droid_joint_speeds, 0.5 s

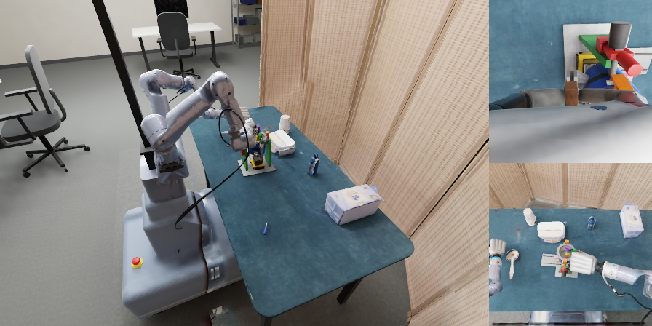R joints 105 -62 -49 -104 -82 77 -13, 378 -48 223, 15 1 -99, 7 100 2, 12, tips -6 111 103, -24 127 132, -28 82 82, -48 88 81, -64 89 70. L joints -41 -90 -12 -64 30 56 74, 495 448 36, 1 50 -86, 100 -1 0, 35, tips -16 105 110, -2 134 136, 8 89 66, 27 85 67, 45 85 61. Camera 66 -923 873, 24 73 -65, 95 -32 -1

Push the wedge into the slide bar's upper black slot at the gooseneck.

[-0.03, -0.04, 0.01, 0.14, -0.01, -0.01, 0.09, 1.00, 0.000, 0.000, 0.000, 0.000, 0.000, 0.000, 0.000, 0.000, 0.000, 0.000, 0.000, 0.000, 0.000, 0.000, 0.000, 0.00, 0.00, 0.00, 0.00, 0.00, 0.00, 0.00, 0.68, 0.000, 0.000, 0.000, 0.000, 0.000, 0.000, 0.000, 0.000, 0.000, 0.000, 0.000, 0.000, 0.000, 0.000, 0.000]
